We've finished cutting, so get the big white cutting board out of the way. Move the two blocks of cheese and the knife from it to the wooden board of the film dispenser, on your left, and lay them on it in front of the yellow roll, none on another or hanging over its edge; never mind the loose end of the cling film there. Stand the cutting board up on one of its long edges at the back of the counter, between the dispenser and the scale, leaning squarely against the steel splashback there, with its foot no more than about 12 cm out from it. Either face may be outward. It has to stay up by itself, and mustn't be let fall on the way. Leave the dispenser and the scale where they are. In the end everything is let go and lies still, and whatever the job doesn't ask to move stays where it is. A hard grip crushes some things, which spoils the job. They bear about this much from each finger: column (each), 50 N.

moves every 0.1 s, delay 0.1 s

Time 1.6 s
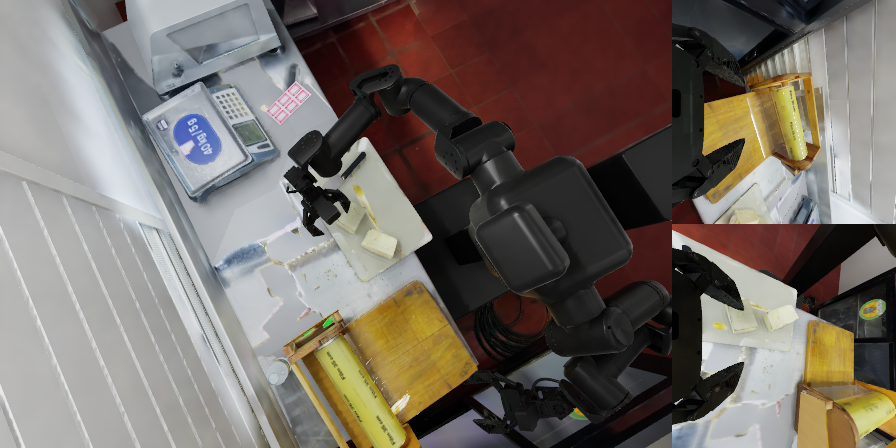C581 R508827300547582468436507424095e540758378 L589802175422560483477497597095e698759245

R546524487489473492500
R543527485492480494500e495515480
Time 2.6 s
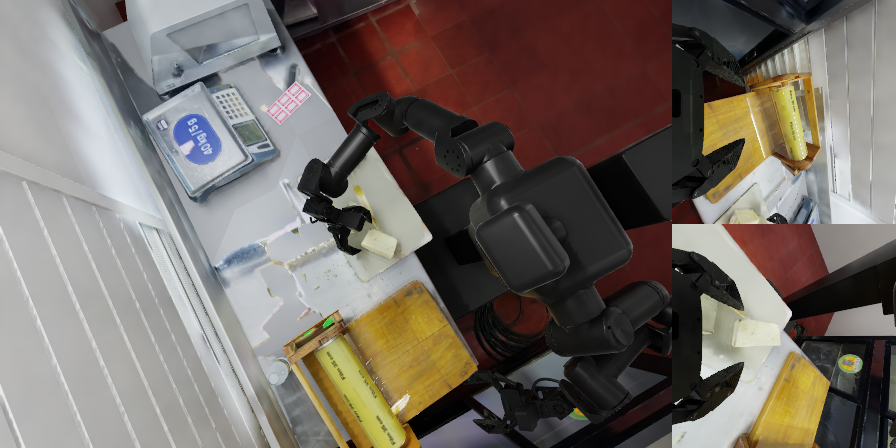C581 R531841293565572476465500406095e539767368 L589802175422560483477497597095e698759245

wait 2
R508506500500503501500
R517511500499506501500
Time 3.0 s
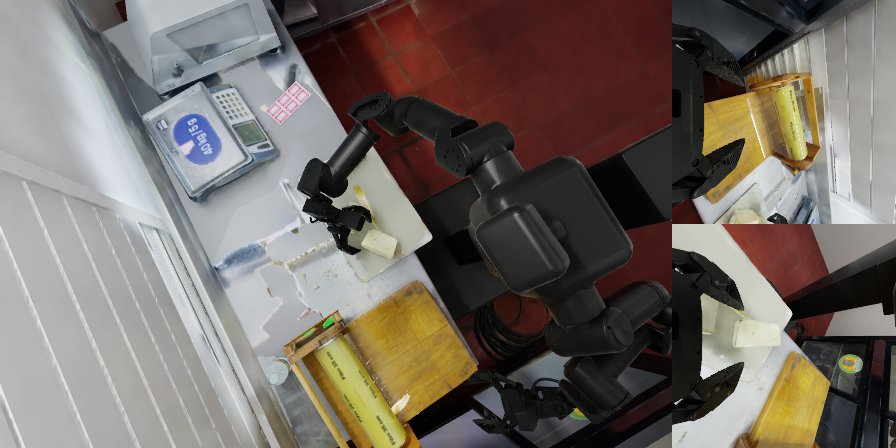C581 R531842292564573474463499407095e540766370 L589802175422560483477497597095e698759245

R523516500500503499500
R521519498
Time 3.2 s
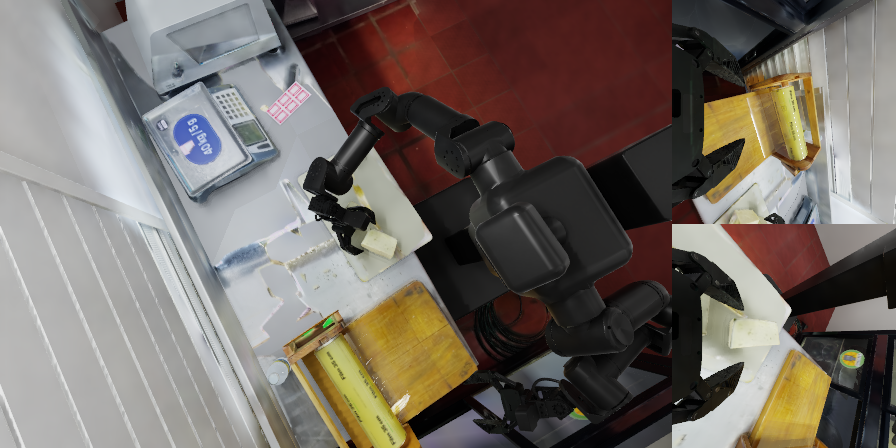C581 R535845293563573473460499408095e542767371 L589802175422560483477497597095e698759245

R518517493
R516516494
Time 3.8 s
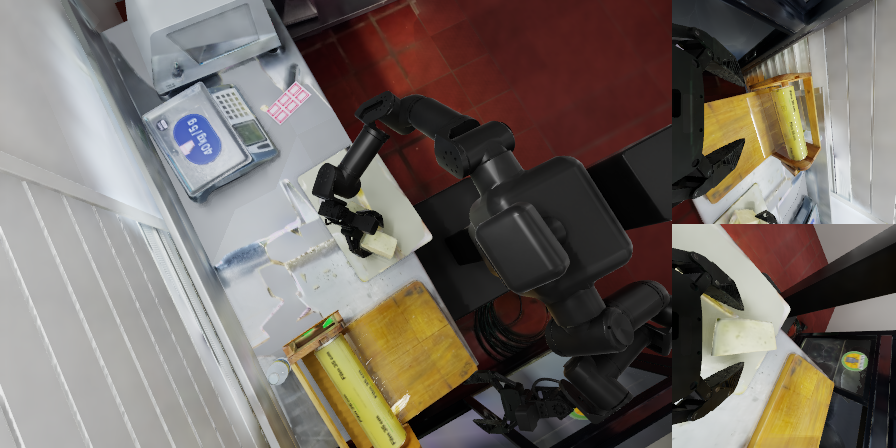C581 R541851291563572473461500408095e544769370 L589802175422560483477497597095e698759245

R501500499500500500460
R501500499500500500460
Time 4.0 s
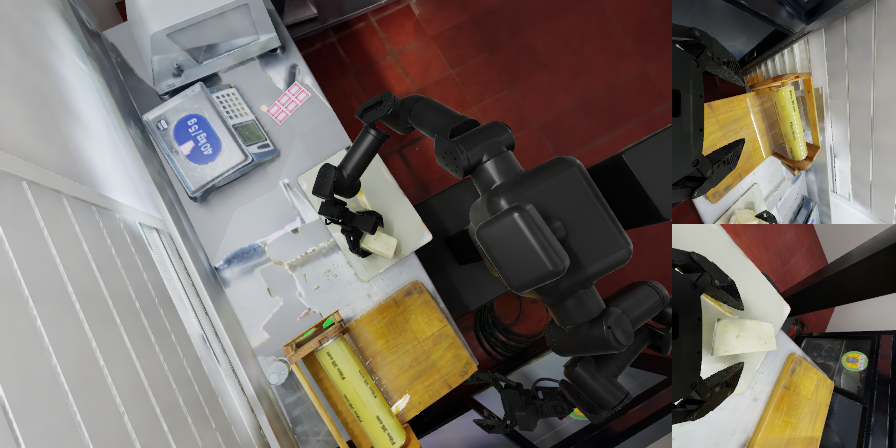C581 R541851291563572473461500408091e544769370 L589802175422560483477497597095e698759245

R500500499500500500460
R501500499500500500460
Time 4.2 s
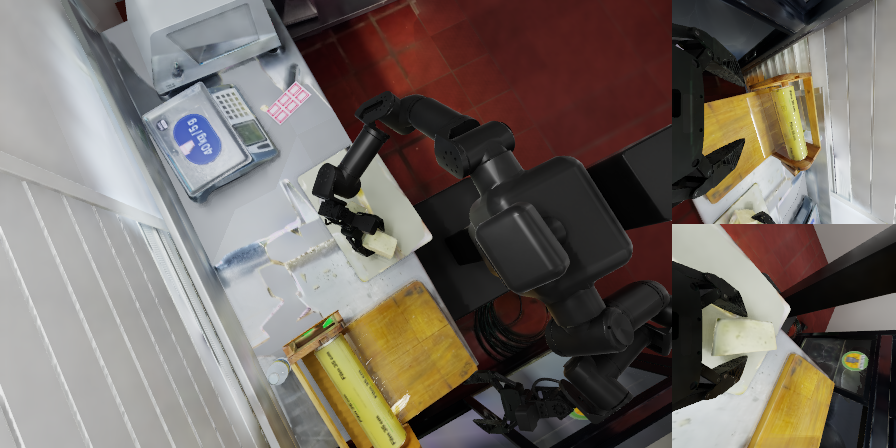C581 R541851291563572473461500408062e544769370 L589802175422560483477497597095e698759245

R501486498500500500469
R501472497500501500469
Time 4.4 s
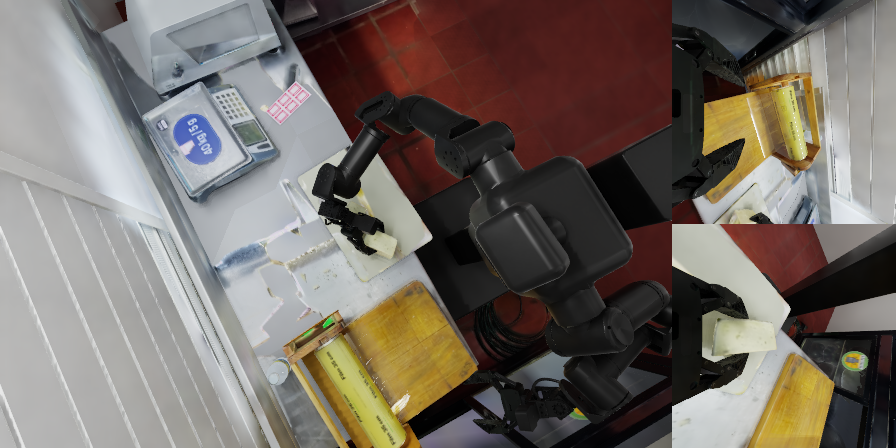C581 R541850291563572473460501408061e544768371 L589802175422560483477497597095e698759245

R503453487499501500470
R504443480500502501490
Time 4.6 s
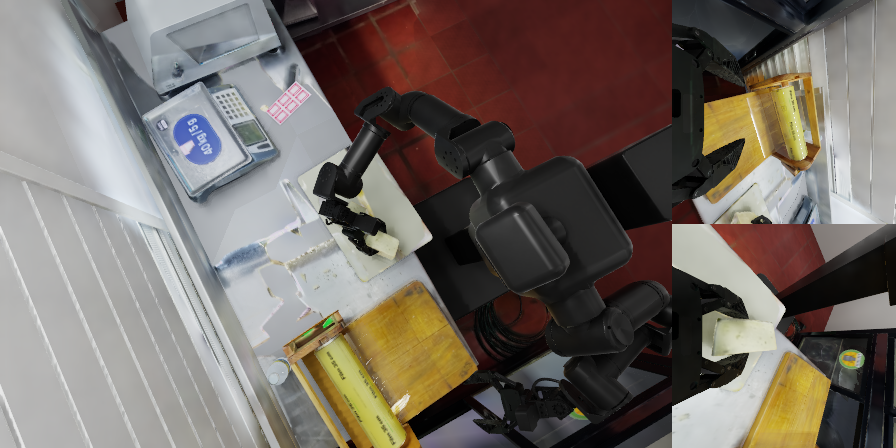C581 R542844290563572472459501409061e543767373 L589802175422560483477497597095e698759245

R510447462498503501490
R513458451499505501490
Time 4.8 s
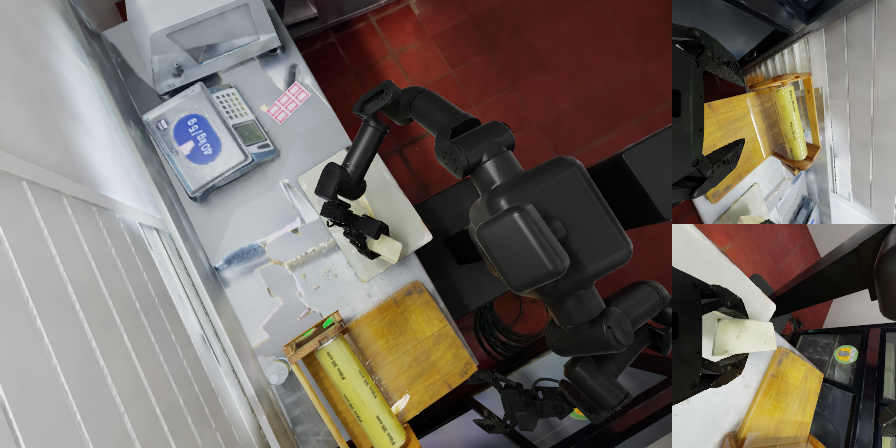C581 R543831283562573471455502410060e542764374 L589802175422560483477497597095e698759245

R519471440498507500490
R521480434497508501490
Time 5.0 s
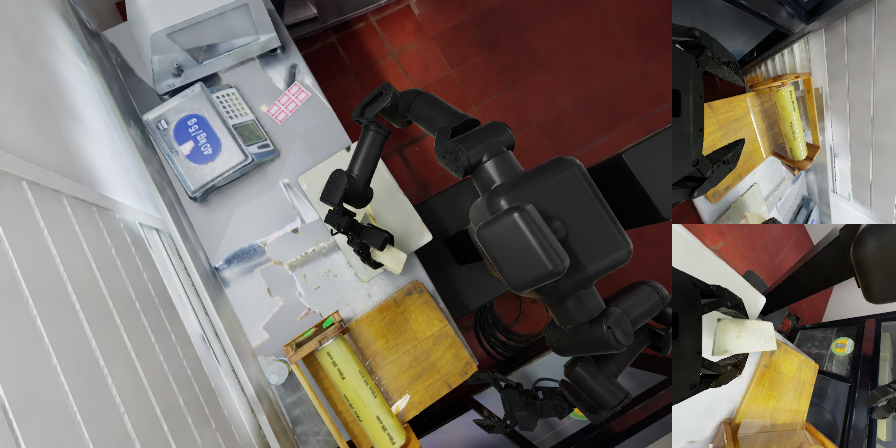C581 R546826271560573467450502414060e542767371 L589802175422560483477497597095e698759245

R524490433498510500490e509534461
R525493432497512500490e514535457
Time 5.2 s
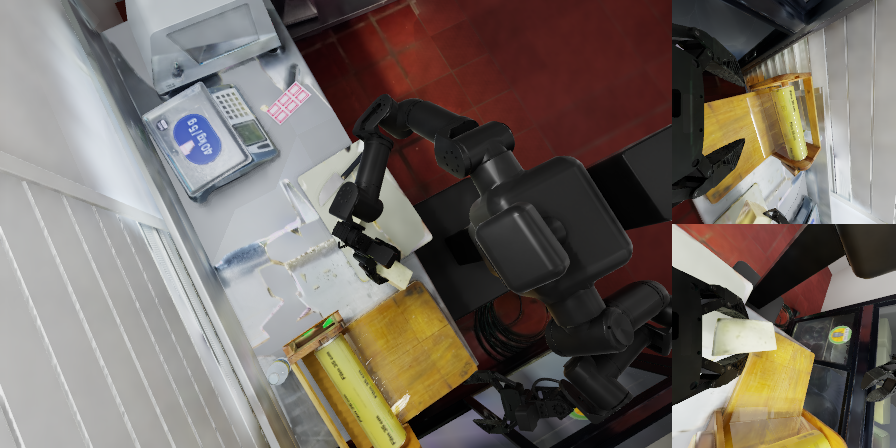C581 R550825258556574463442502418060e543774363 L589802175422560483477497597095e698759245

R528499432497513499490
R529502434497513499490
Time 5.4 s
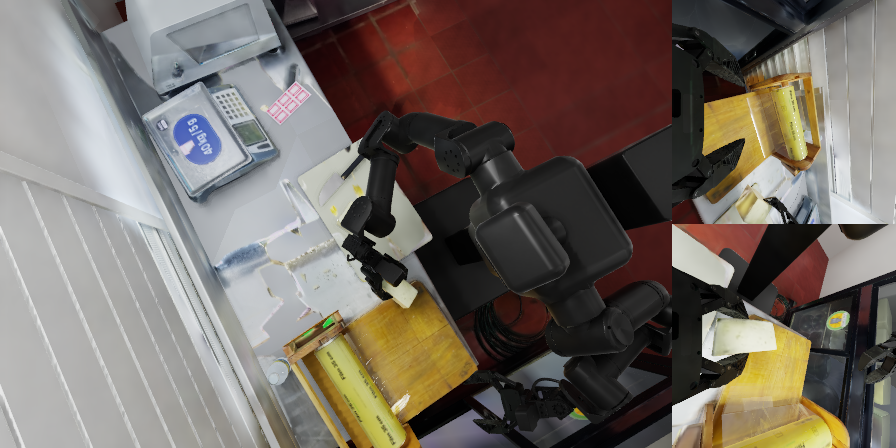C581 R555826245551574456434501425060e547780355 L589802175422560483477497597095e698759245

R529508435497513499490
R528513437498513499490
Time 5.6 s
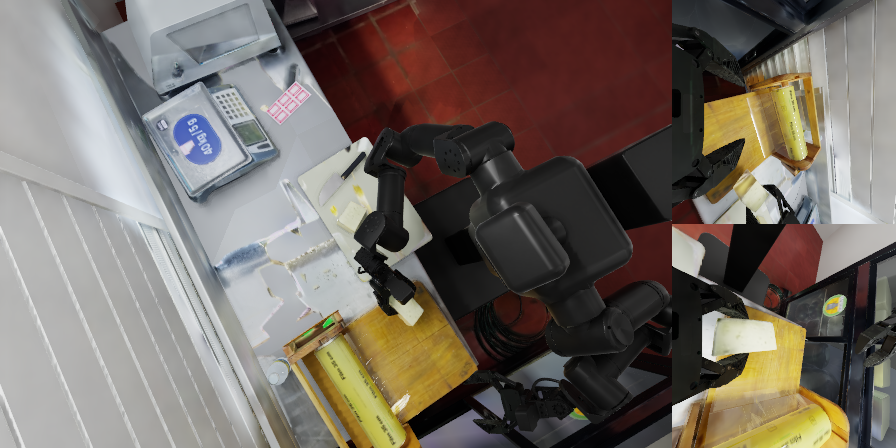C581 R558828235547574451428500431060e550784348 L589802175422560483477497597095e698759245

R526519446499511499490
R524522453498508499490
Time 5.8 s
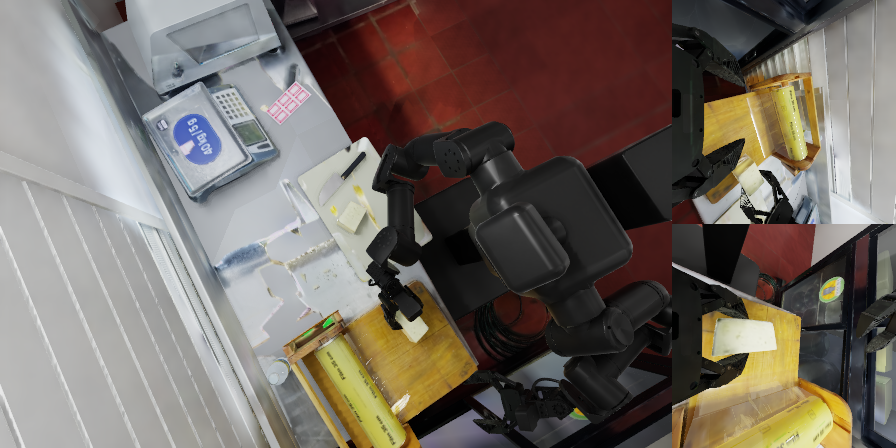C581 R564833221540573445420499440060e556788337 L589802175422560483477497597095e698759245

R518525467499505499490
R515525477500503499490
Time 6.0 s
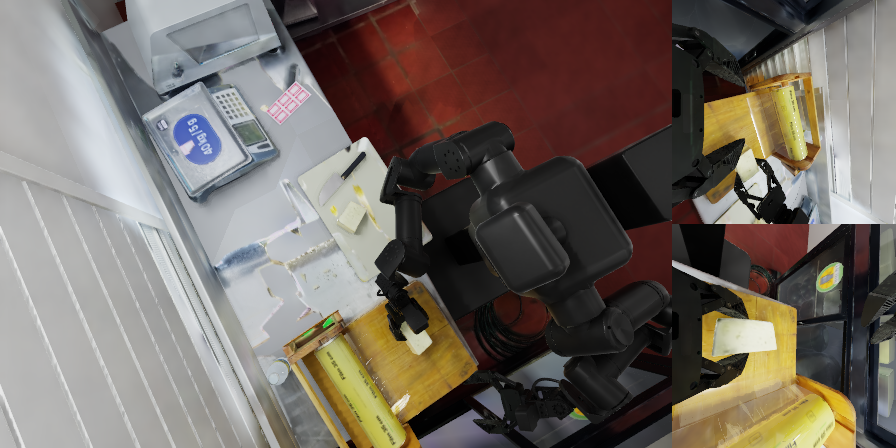C581 R567839214538573443417500444060e560790332 L589802175422560483477497597095e698759245

R509520486
R506514491
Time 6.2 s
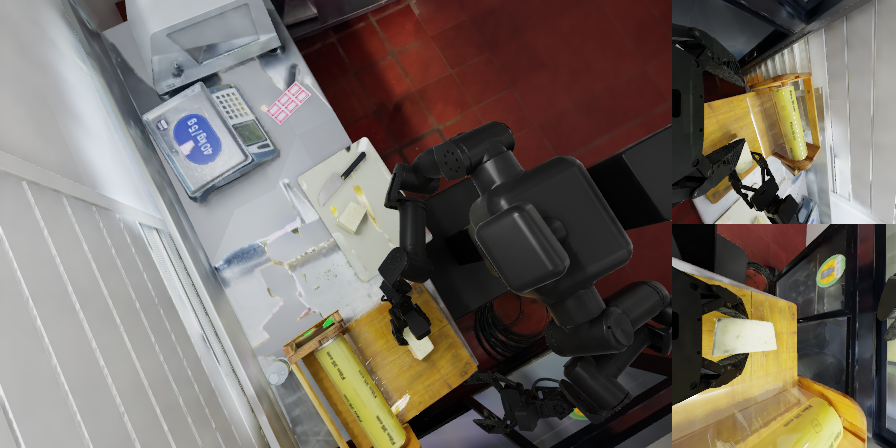C581 R569844211537573443416500445060e562791330 L589802175422560483477497597095e698759245

R503506495499500499517e493498499
R502500497499500499517e489497501
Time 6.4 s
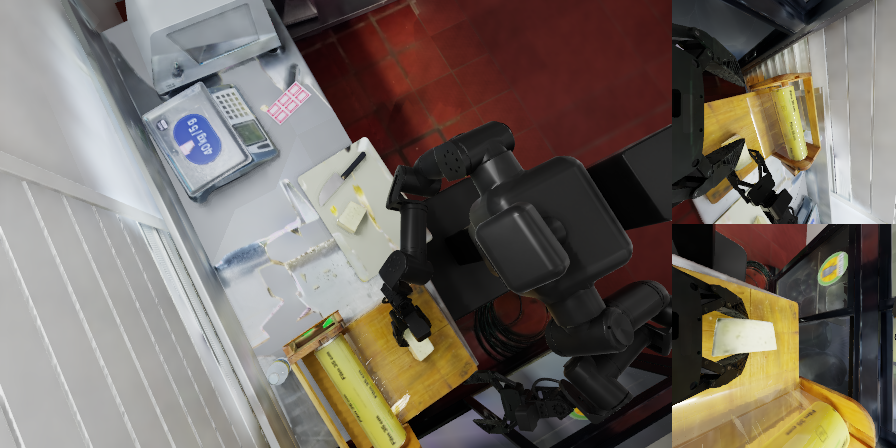C581 R570846210537573442416501446061e562791329 L589802175422560483477497597095e698759245

R500499500500499500515
R498500501500499501507
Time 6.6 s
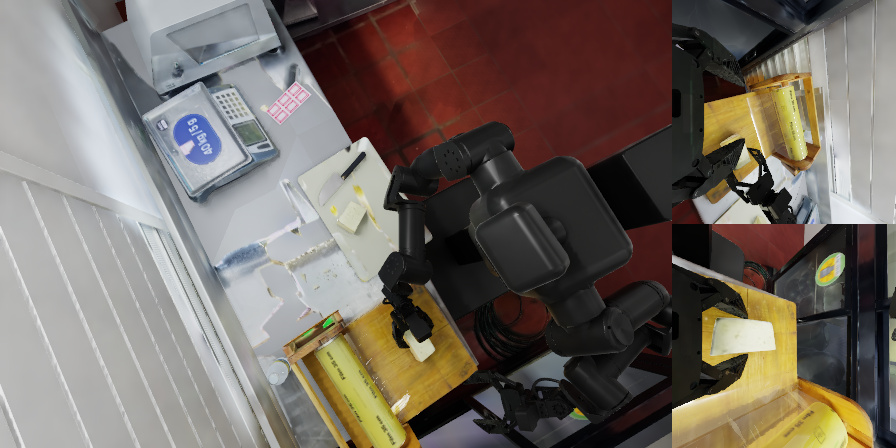C581 R570846210538572442416500446075e560791329 L589802175422560483477497597095e698759245

hold
hold
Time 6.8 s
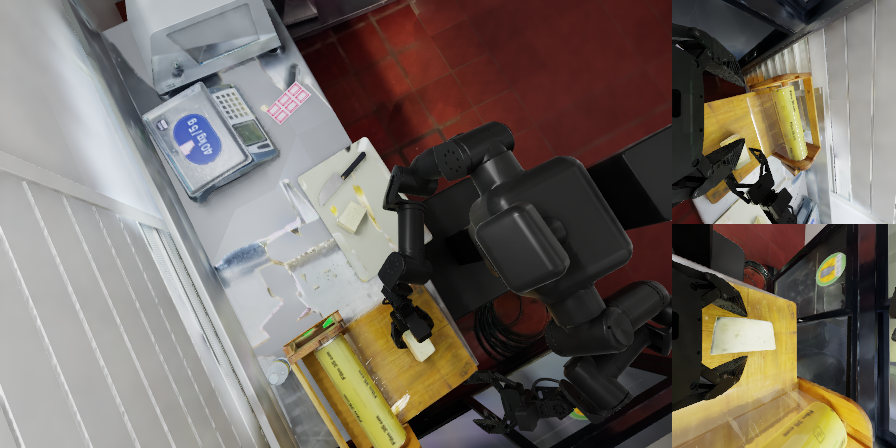C581 R570846210538573442416500445077e560790329 L589802175422560483477497597095e698759245

hold
hold
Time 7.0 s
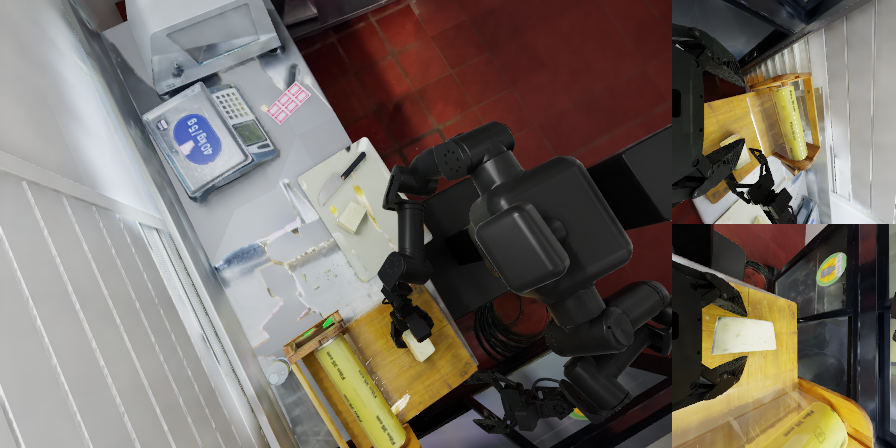C581 R570846210538573443416500445077e559790329 L589802175422560483477497597095e698759245

hold
R495490509
R490480518500501500500
R481476534500506500500
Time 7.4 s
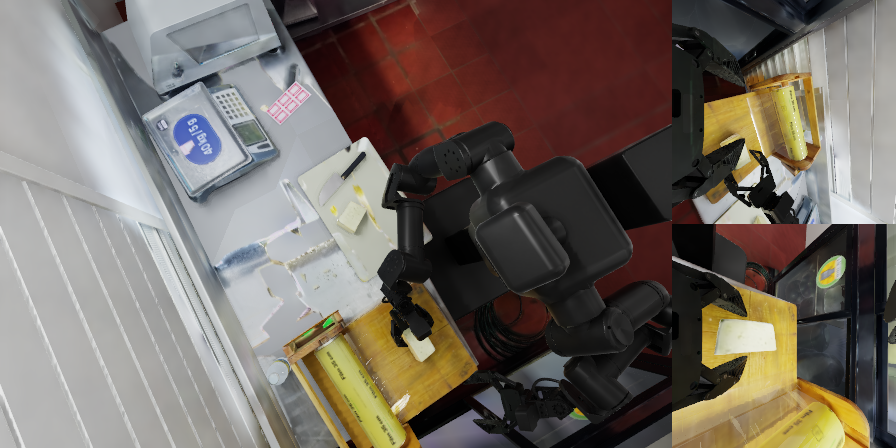C581 R568842213538573442416500445077e559790333 L589802175422560483477497597095e698759245

R478475548500509500500
R478484560501513500507
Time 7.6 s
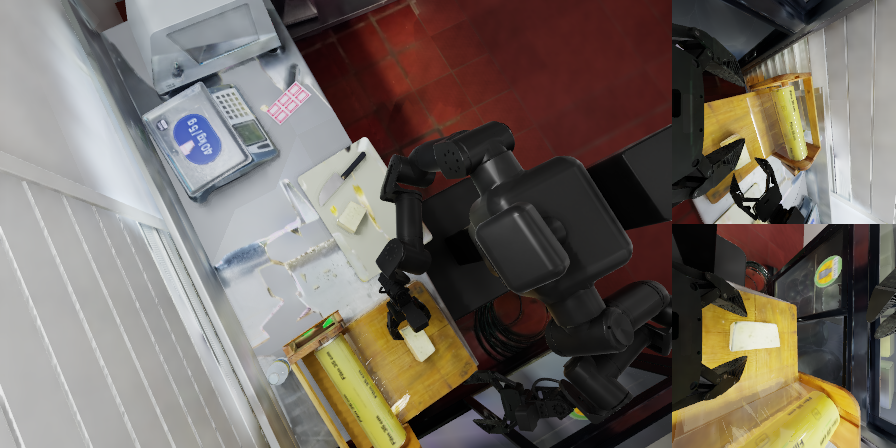C581 R563836222534572440413499450077e559789341 L589802175422560483477497597095e698759245

R479491563502515500506
R482501567503517499507
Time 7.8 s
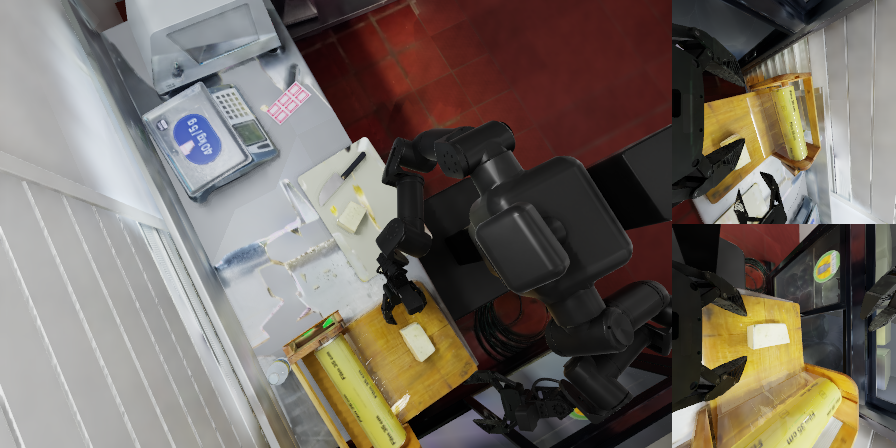C581 R558833234527573437408499460081e563787353 L589802175422560483477497597095e698759245

R482505567502519499505
R485510569503519499500
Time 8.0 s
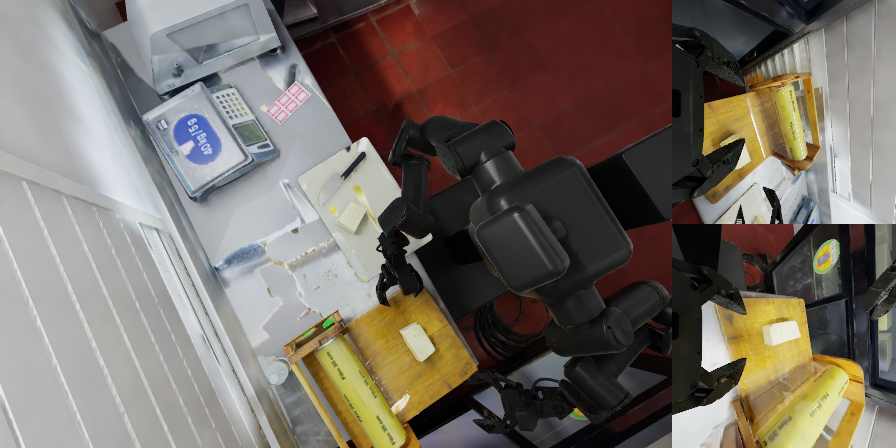C581 R553833246518573434404499473084e570783365 L589802175422560483477497597095e698759245

R487513570503519499500
R486513570503520498500
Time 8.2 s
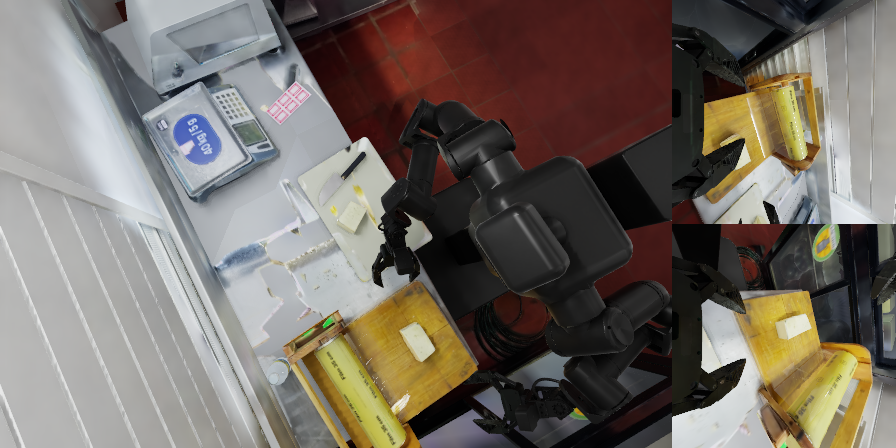C581 R549834259508573432401498486085e579777376 L589802175422560483477497597095e698759245

R486514571503520498500
R483511569503519499506
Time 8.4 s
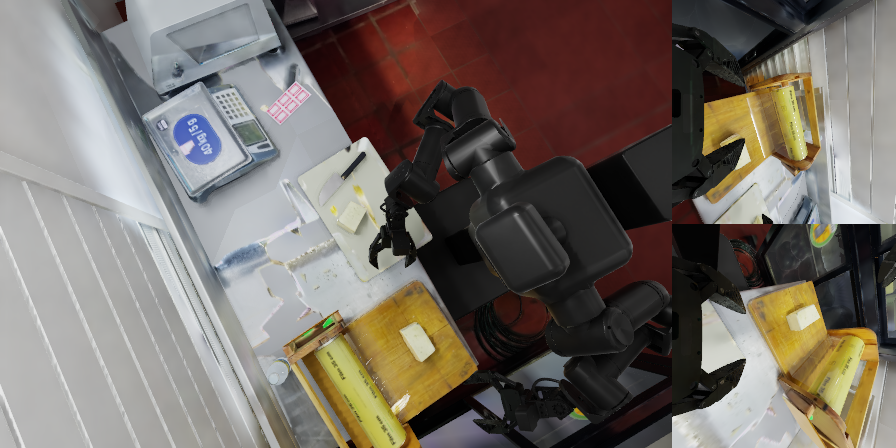C581 R546836269502574432400499496085e587772382 L589802175422560483477497597095e698759245

R482511569503520498506
R477508568502520499507
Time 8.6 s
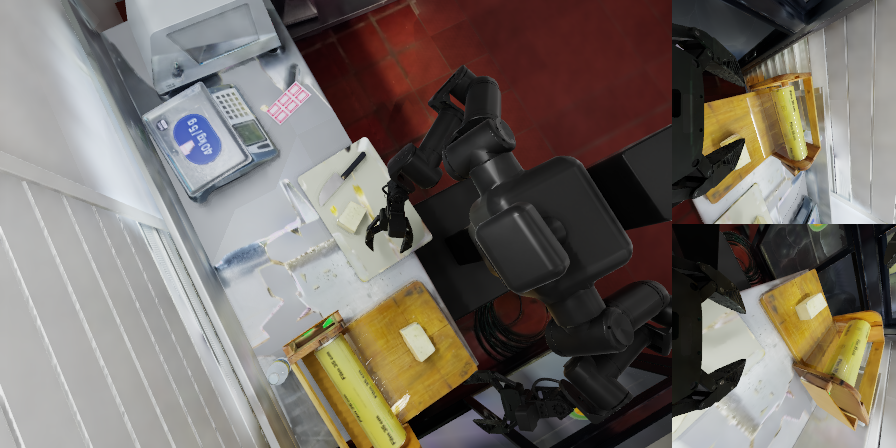C581 R540837284491574434401499513089e600763387 L589802175422560483477497597095e698759245

R476508569502519499505
R472507566502518499500
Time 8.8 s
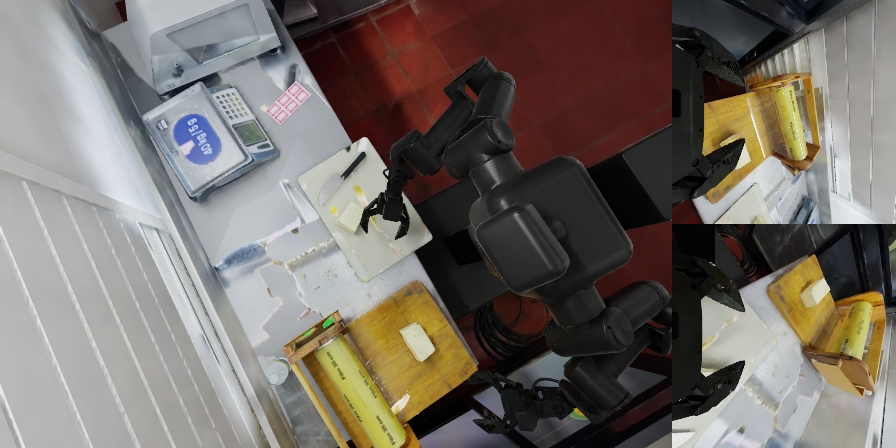C581 R535838297483574435403499525092e608758387 L589802175422560483477497597095e698759245

R470505563502518499500
R470507552501515500500
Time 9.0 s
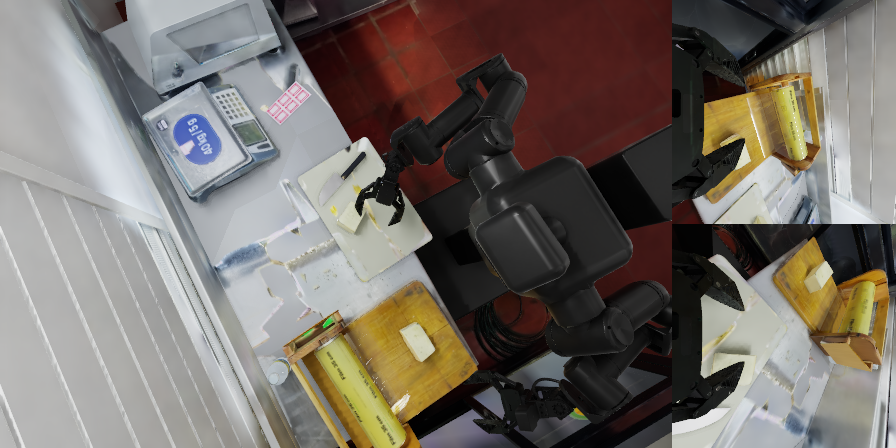C581 R528839309476575439407500537093e613756386 L589802175422560483477497597095e698759245

R472510542501513500500
R478513523500509500500
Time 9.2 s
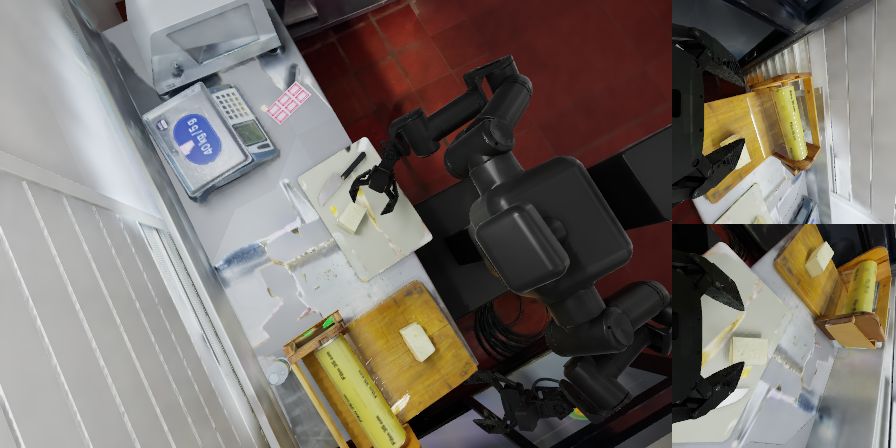C581 R523841317471575441411500545093e615757385 L589802175422560483477497597095e698759245

R483513508500505500500
R491508501
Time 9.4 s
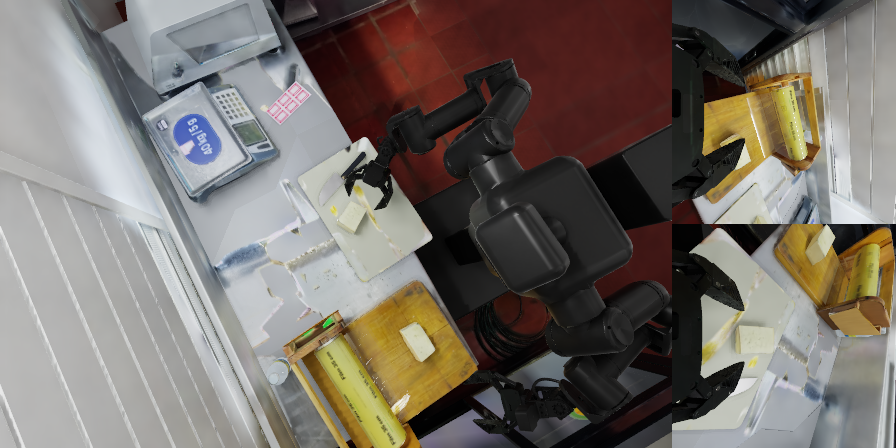C581 R520842319469575442412500547093e614758384 L589802175422560483477497597095e698759245

R497503501
R500502502
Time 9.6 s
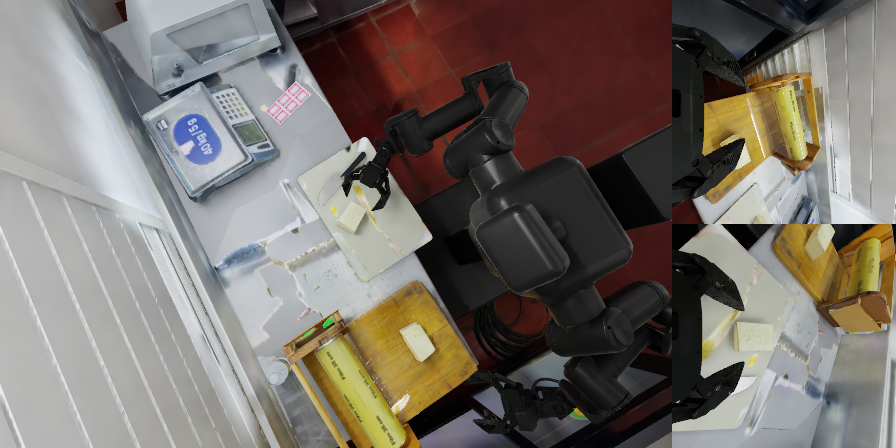C581 R519843319468575442412500548093e613760383 L589802175422560483477497597095e698759245

R500502502
R500501502
R500501502
hold
R497508496
R494515490
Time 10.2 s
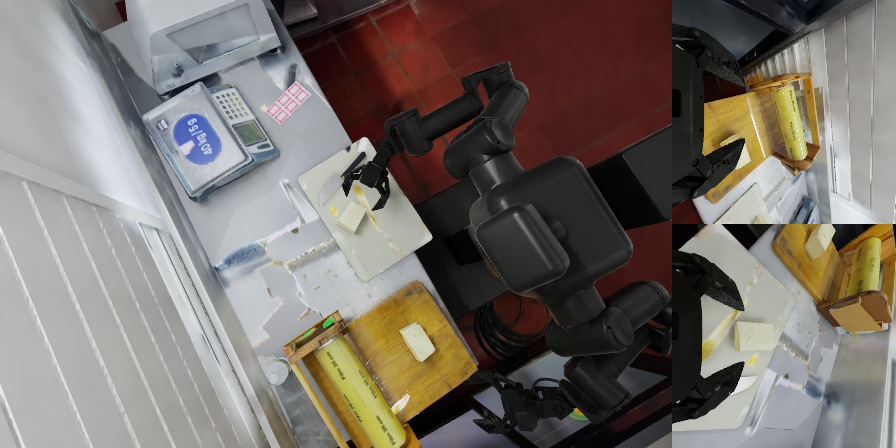C581 R518845319468576443413500549093e612761383 L589802175422560483477497597095e698759245

R492518485
R491519485
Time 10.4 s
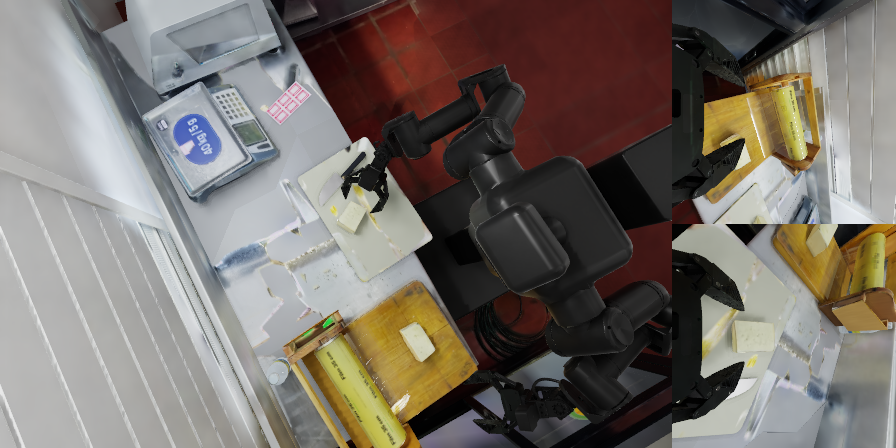C581 R517849316468576443413500549093e610764382 L589802175422560483477497597095e698759245

R492516487
R493513488
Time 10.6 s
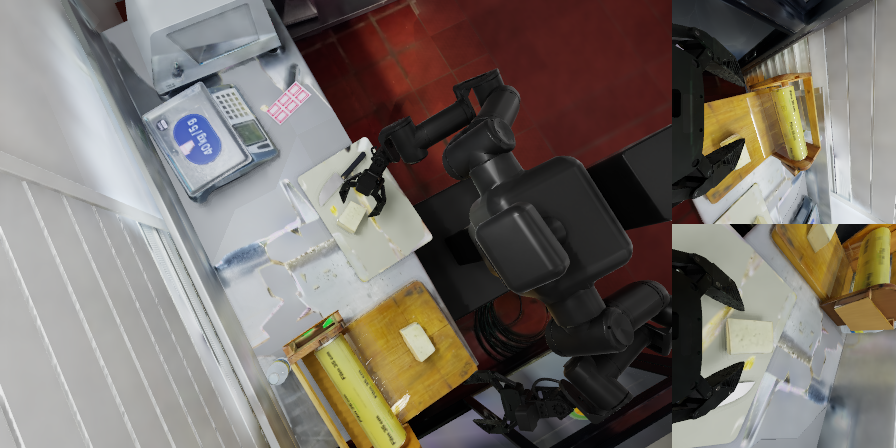C581 R516853314468576443413500549093e608766381 L589802175422560483477497597095e698759245

R496507493
R498502497
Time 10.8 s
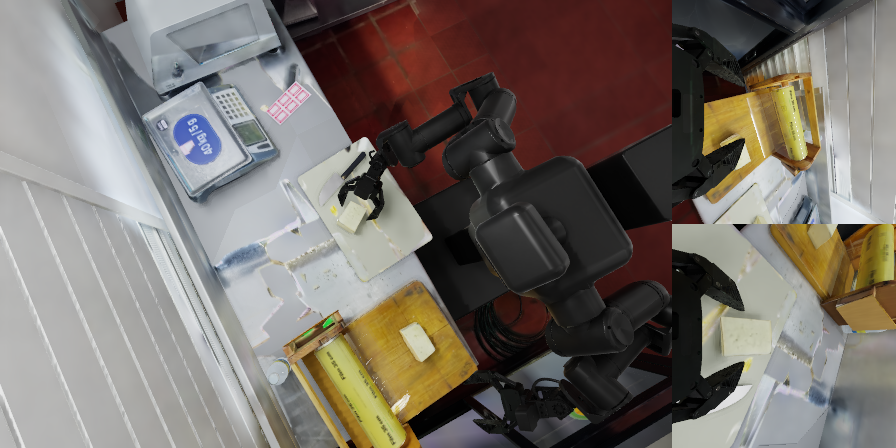C581 R515854312468576443413500549093e607768380 L589802175422560483477497597095e698759245

hold
hold
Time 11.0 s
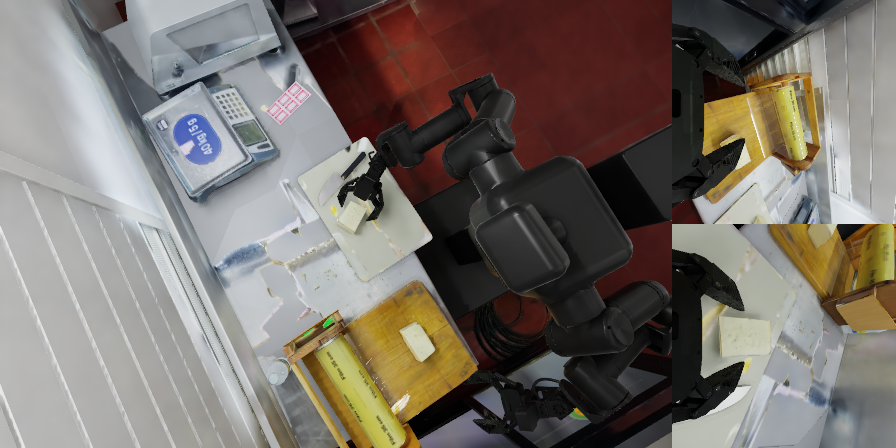C581 R515854312468575443413500549093e607768380 L589802175422560483477497597095e698759245

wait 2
R500500500500499500460
R500499500500499500460
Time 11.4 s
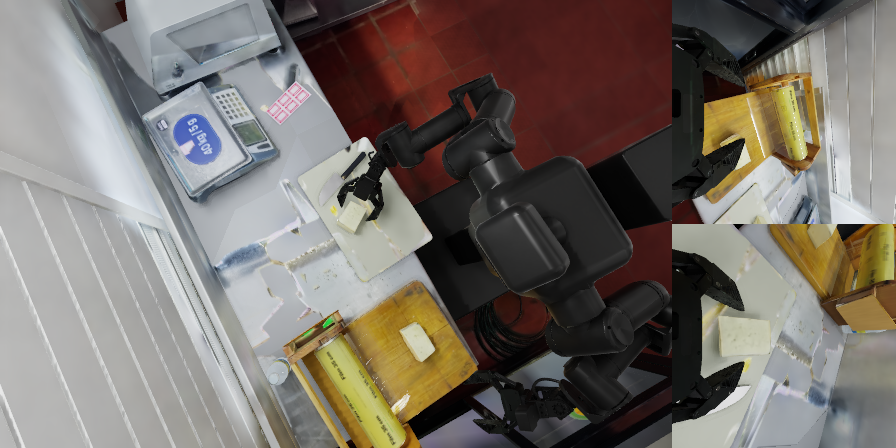C581 R515854312468575443413500549091e607768380 L589802175422560483477497597095e698759245

R500499500500500500460
R500500500500500500460
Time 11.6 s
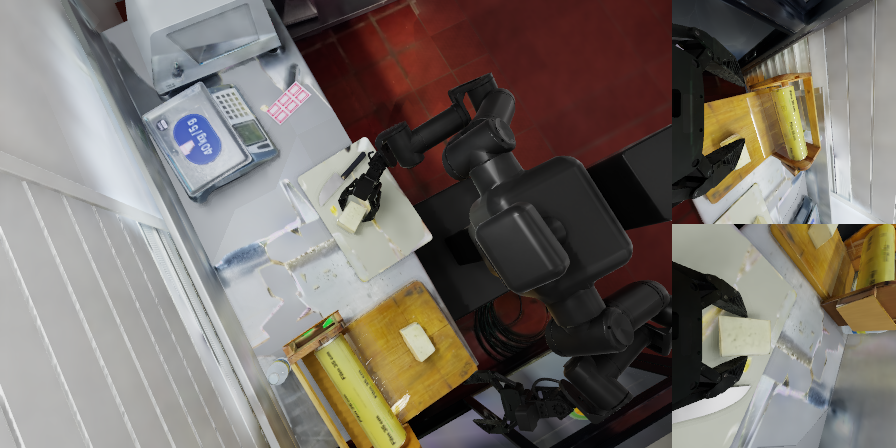C581 R514854312468576443412500548067e606768380 L589802175422560483477497597095e698759245

R502487495500499500468
R503473492500498500468
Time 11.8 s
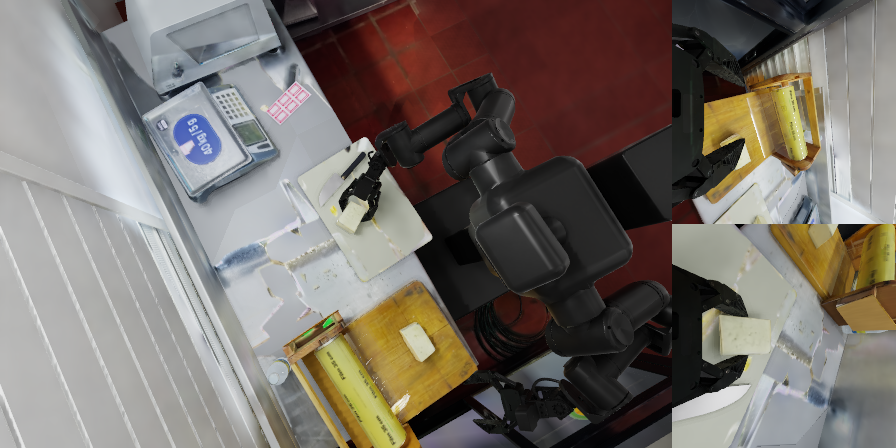C581 R515853312469576443413500549067e607768380 L589802175422560483477497597095e698759245

R506466469499491501469
R509468451499486501490
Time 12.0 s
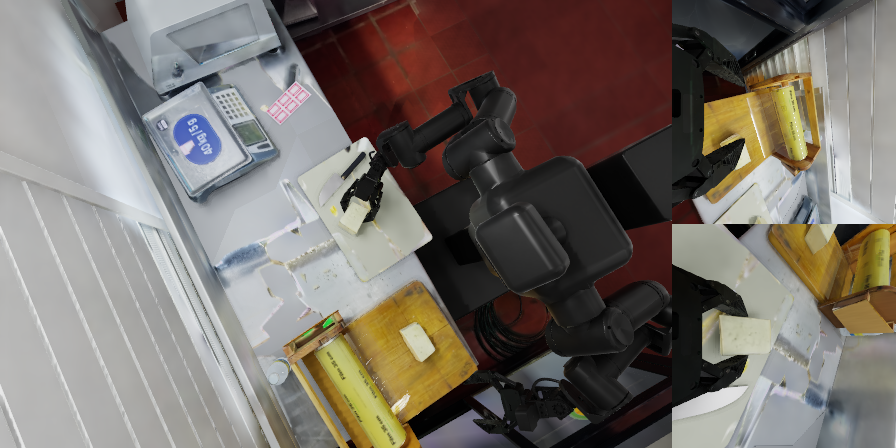C581 R517848308471577442411500545066e605767381 L589802175422560483477497597095e698759245

R513479435498482501490
R512489431499481502490
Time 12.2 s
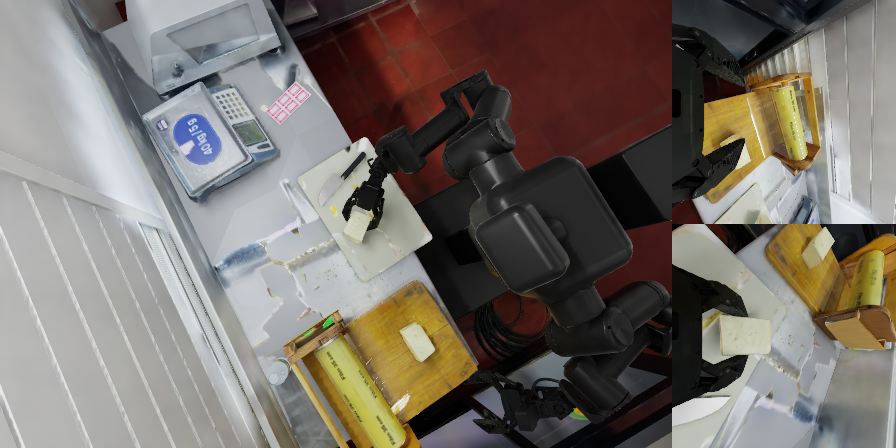C581 R520844296479576439406501534066e599769382 L589802175422560483477497597095e698759245

R513494430499479501490
R512491428498478502490
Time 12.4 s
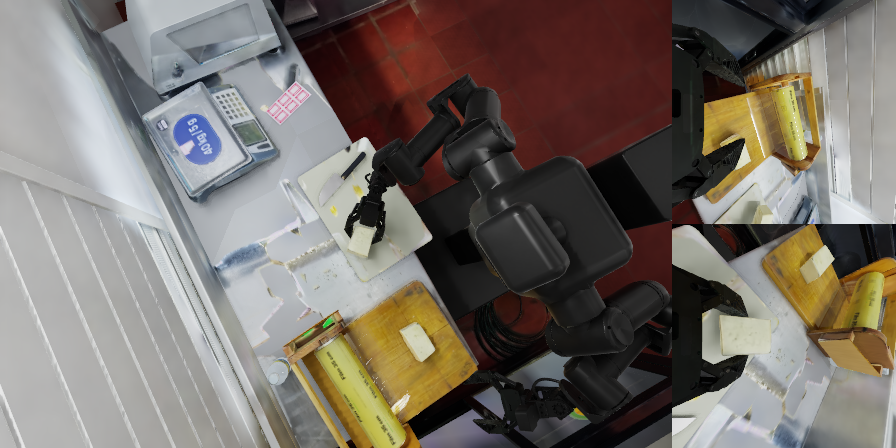C581 R523844286486577437403501524066e593772380 L589802175422560483477497597095e698759245

R510491430498478502490
R511490430498478501490
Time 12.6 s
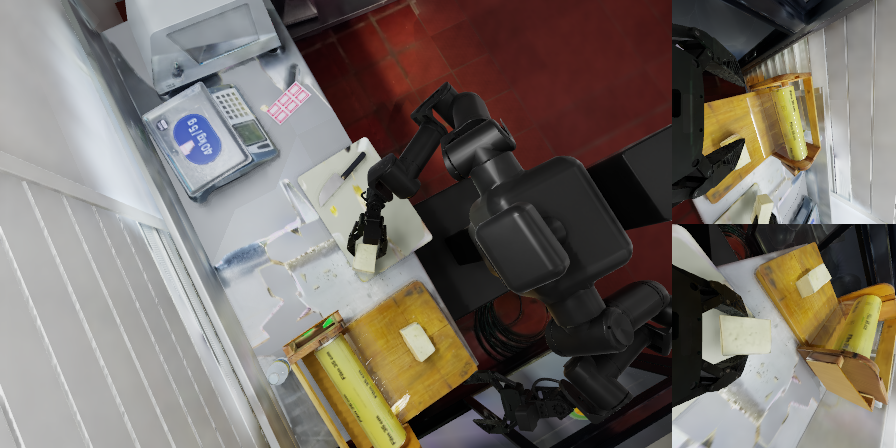C581 R528843269498576435400502505066e579778375 L589802175422560483477497597095e698759245

R509488430499477502490
R508486430499477502490
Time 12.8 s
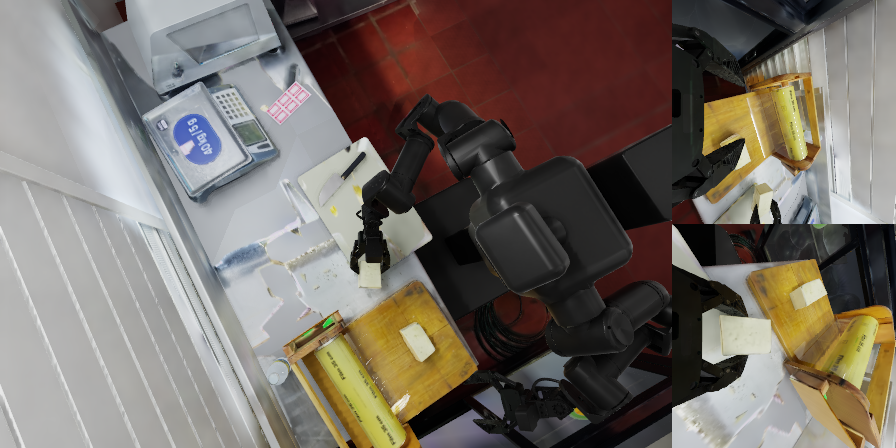C581 R532843256509576436401502488066e568781367 L589802175422560483477497597095e698759245

R507486429498477502490
R508488428498477502490
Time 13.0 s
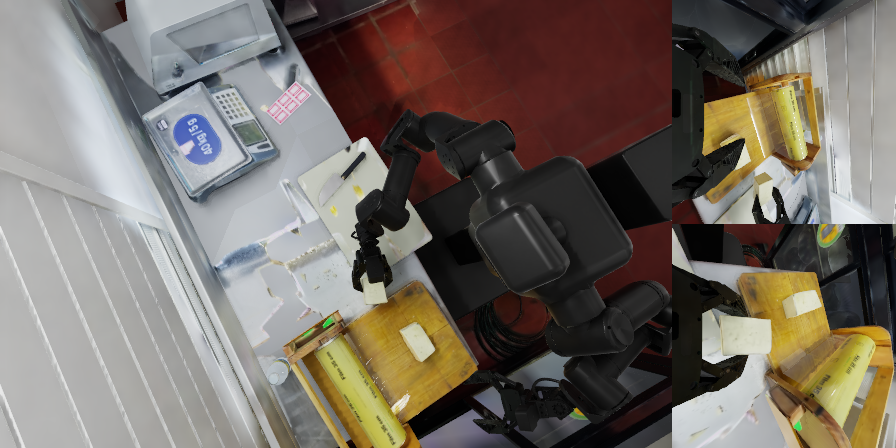C581 R534842247517576438403502476066e560783360 L589802175422560483477497597095e698759245

R509495434498479502490
R509500439498482502490
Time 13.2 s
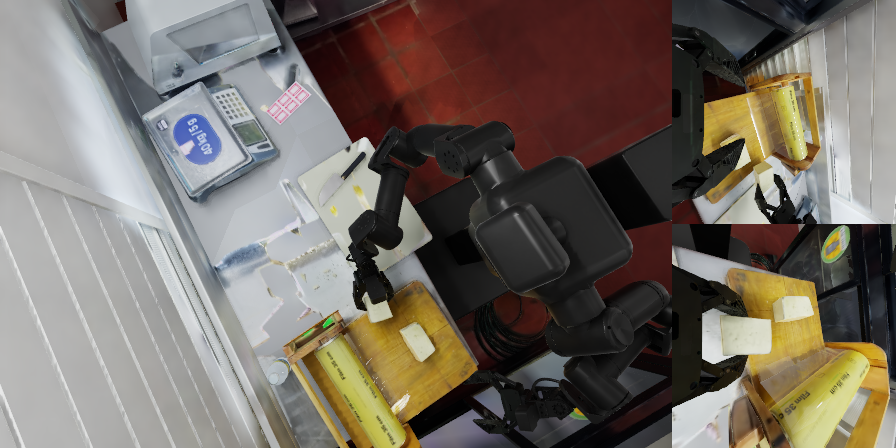C581 R538841230529576442410501457066e550785345 L589802175422560483477497597095e698759245

R507509455498487501490
R507513465498491500490
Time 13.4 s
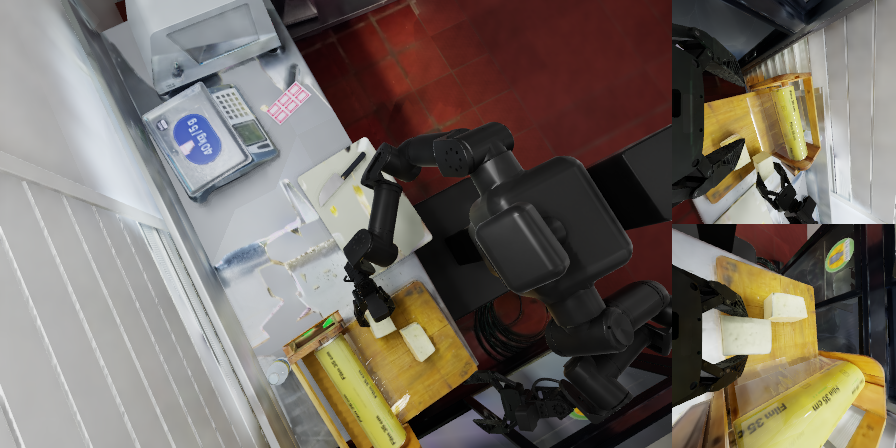C581 R539844221534576444414500448066e546784336 L589802175422560483477497597095e698759245

R505515481500496500490
R505512487
